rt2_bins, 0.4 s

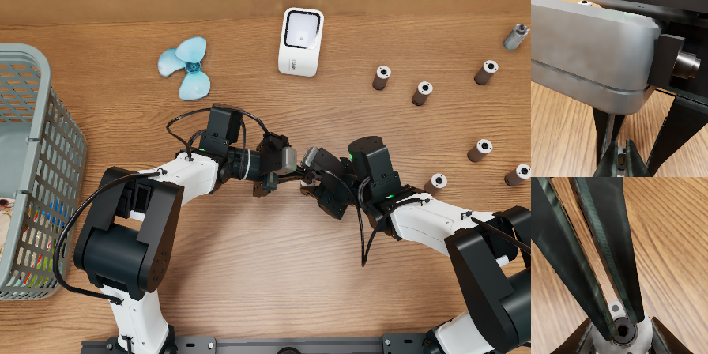R 320 -35 45, 37 64 -68, 87 -49 1, 30. L 324 -18 88, -6 -93 -35, -100 7 -1, 3. Camera 33 29 902, 33 3 -94, -1 -100 -4

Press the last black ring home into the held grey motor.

0 128 128 128 128 128 128 205 127 122 123 129 128 129 251
